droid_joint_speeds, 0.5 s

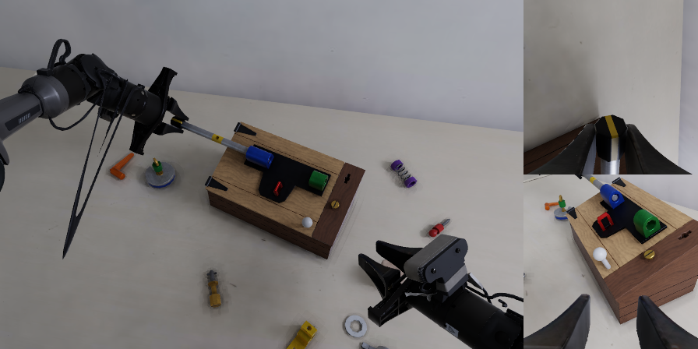R joints -10 89 -21 -74 -57 34, 295 -176 150, 60 71 -37, 74 -67 -8, 31. L joints 0 123 -95 -35 43 -48, 522 209 122, 45 -40 -80, 79 -24 56, 20. Camera 9 -63 697, 59 12 -80, 20 -98 0

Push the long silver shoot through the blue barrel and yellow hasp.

[0.62, -0.13, 0.21, -0.31, 0.56, 0.40, 0.68, 0.00, 0.00, 0.00, 0.00, 0.00, 0.00, 1.00]
